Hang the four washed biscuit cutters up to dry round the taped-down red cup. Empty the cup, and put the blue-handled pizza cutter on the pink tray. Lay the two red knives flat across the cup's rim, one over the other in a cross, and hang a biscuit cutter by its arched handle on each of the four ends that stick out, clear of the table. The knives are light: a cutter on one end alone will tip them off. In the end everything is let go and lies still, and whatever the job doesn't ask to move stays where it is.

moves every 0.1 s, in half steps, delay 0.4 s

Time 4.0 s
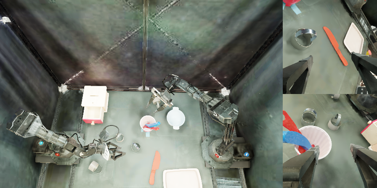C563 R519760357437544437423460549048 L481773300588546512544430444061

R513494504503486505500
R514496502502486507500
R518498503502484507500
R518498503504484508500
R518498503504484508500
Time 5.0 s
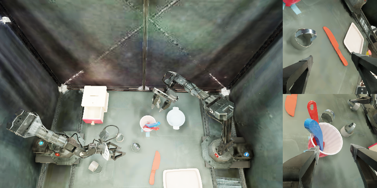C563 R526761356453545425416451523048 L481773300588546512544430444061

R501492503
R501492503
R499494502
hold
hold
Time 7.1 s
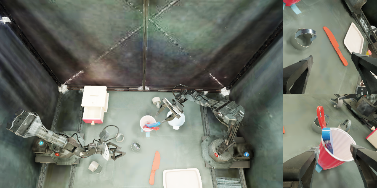C563 R529771345426528439434454560048 L481773300588546512544430444061

R502504488498498499492
R502504488498498499492
R502504488498498499484
R502504486498498499484
R502504488498498499484
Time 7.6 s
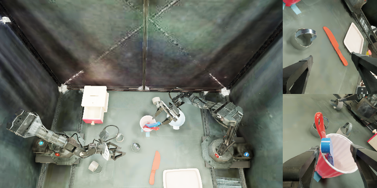C563 R525772341426528440434454559047 L481773300588546512544430444061

R502500492500498500484
R501500496500500500485
R501500498500500500488
R500498500500500500491
R500500500500500500491
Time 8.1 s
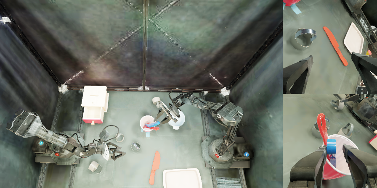C563 R525772340426528439434454559018 L481773300588546512544430444061

R500500500500500500495
R500500500500500500495
R500468500500500500495
R500438500
R500404500
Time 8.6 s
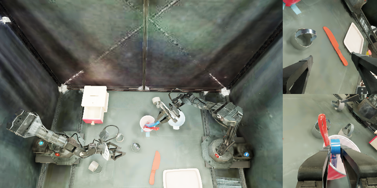C563 R525772340426528439434454560012 L481773300588546512544430444061

R499384502
R497368503
R497362503
R497406503
R497452503
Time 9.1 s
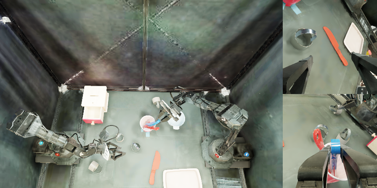C563 R526762339426528439433456561012 L481773300588546512544430444061

R497486503
R496492505
R496492505
R496492505
R497492503
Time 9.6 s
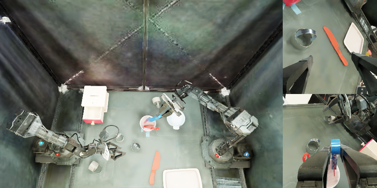C563 R526743339426528439434455560012 L481773300588546512544430444061

R499494504
hold
hold
hold
hold
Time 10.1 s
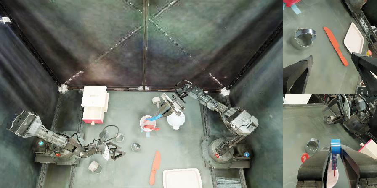C563 R525743340426528439434455560012 L481773300588546512544430444061

R479490481502502486490
R458484460502504473490
R454482454504502474490
R454482448505500472490
R450482453504504468490
R456484459504504474490
R460492446506502473490
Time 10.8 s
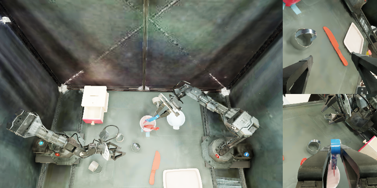C563 R521740336428535440431462562012 L481773300588546512544430444061

R464500442504504466490
R473502454504502474490
R481516446505502472490
R486530443504504468490
R487530448505504472490
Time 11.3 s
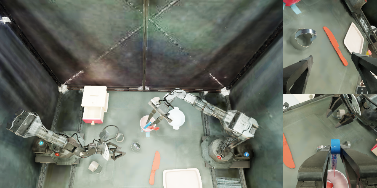C563 R512737325436551442426479564012 L481773300588546512544430444061

R490532438505500472490
R493536437504504468490
R494534446503504470490
R494534437503502470490
R495538436504502468490
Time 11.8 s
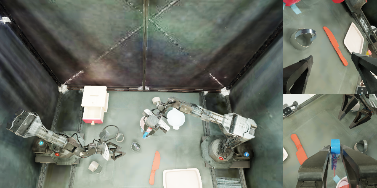C563 R509738312447565445424494565012 L481773300588546512544430444061

R496536444505502472490
R504540440503500470490
R510546440504502466490
R509540452503502471490
R517544451503502471490
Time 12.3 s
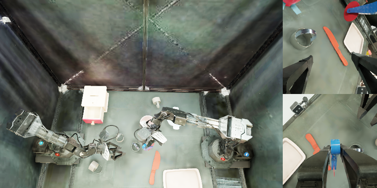C563 R508744298462576447428512568012 L481773300588546512544430444061

R525552453504502468490
R523548461505502472490
R529552455503500470490
R536558453503502465490
R534558458501502469490
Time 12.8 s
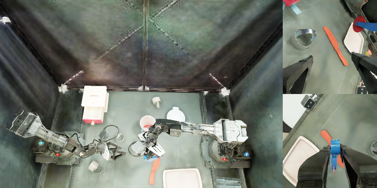C563 R512751286479583448435528571012 L481773300588546512544430444061

R535558454504500468490
R540560454503502465490
R537556457503500470490
R540558458502500467490
R544562459503502463490
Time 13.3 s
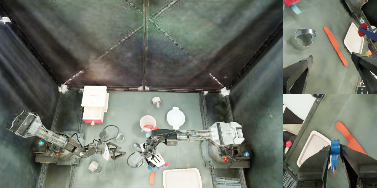C563 R519760275498586449446542573012 L481773300588546512544430444061

R538554466501502469490
R547556471501502469490
R556560476501504465490
R550554480501502469490
R555554484502500467490
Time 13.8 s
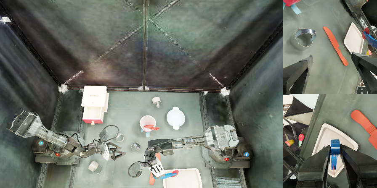C563 R526770266516585450458552575012 L481773300588546512544430444061

R562558488501502465490
R557554491501502469490
R557556491501502469490
R562564490502502467490
R555556492501500471490
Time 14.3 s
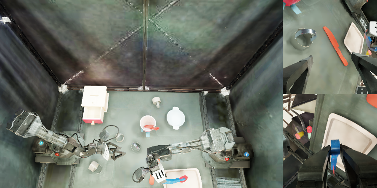C563 R537780261535579450476560577012 L481773300588546512544430444061

R546562493499500477490
R539572495500502479490
R530574497500500485490
R521568498500498492490
R515546500
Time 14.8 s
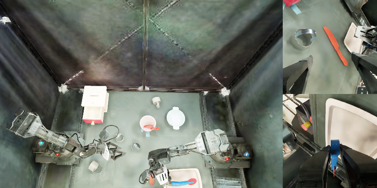C563 R547790259549571449490563577012 L481773300588546512544430444061

R514526502
R512514502
R512512502
R512512502499496497525
R512512502499496497524
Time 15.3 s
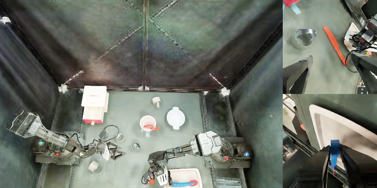C563 R550801258551569448495562578012 L481773300588546512545430444061

R510508503501496498519
R506504502
R504502501
hold
hold
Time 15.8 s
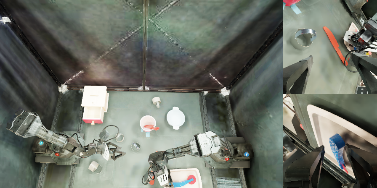C563 R551802258553568449495563578035 L481773300588546512545430444061

R491480510500502500500
R483464515
R477454520502504501500
R473450521503508503500
R475452519505510506500
R481458515504510508500
